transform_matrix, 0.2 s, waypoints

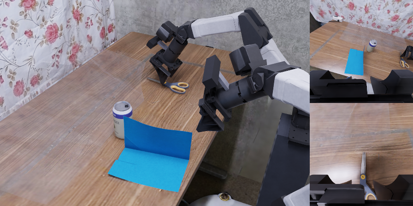R 542 -313 39, 49 -6 -87, -12 -99 0, 69. L 272 107 201, 81 6 -59, 19 -97 16, 61. Camera 112 775 732, 33 -75 -57, -91 -41 0
right matrix: 0.862 -0.125 0.491 0.542 -0.109 -0.992 -0.060 -0.313 0.495 -0.002 -0.869 0.039; gripper: 0.069
left matrix: 0.561 0.192 0.805 0.272 0.239 -0.969 0.064 0.107 0.792 0.157 -0.590 0.201; gripper: 0.061

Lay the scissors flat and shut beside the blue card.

right matrix: 0.865 -0.145 0.481 0.539 -0.128 -0.989 -0.068 -0.319 0.485 -0.003 -0.874 0.022; gripper: 0.068
left matrix: 0.562 0.191 0.804 0.272 0.239 -0.969 0.063 0.107 0.791 0.157 -0.591 0.201; gripper: 0.060
